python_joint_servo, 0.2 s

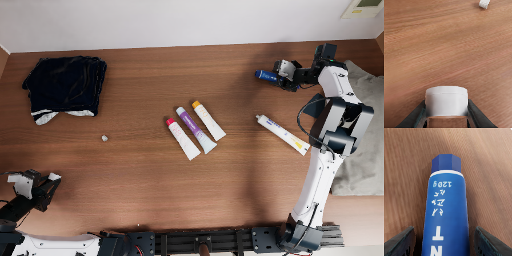R joints -19 153 129 -46 -46 -91, 576 -314 22, 45 60 -66, 90 -29 34, 49. L joints 74 116 62 -51 53 104, 204 483 40, 73 -36 -58, -40 -91 8, 33. Camera 72 27 796, 36 -1 -93, -4 -100 -1
right.servo_j([-0.328, 2.673, 2.249, -0.802, -0.796, -1.586])
right.gripper.move(0.049)
left.servo_j([1.294, 2.021, 1.074, -0.886, 0.924, 1.808])
left.gripper.move(0.033)

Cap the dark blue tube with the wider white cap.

right.servo_j([-0.316, 2.682, 2.258, -0.784, -0.785, -1.581])
left.servo_j([1.109, 1.904, 1.150, -1.023, 0.972, 1.532])
left.gripper.move(0.021)
